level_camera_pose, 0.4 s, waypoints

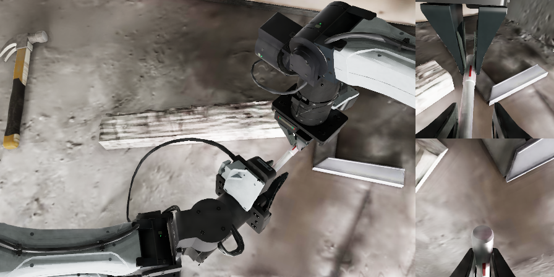R 51 599 249, -15 98 -16, 69 -1 -72, 14. L 3 592 192, 69 30 66, 70 -4 -71, 30. Camera 715, -17 90 40, 98 18 0
R513650312485598484569499428014 L501648298569530566570496429030

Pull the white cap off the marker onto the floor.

R513650312484597483569499427000 L499651298568530567570500429030
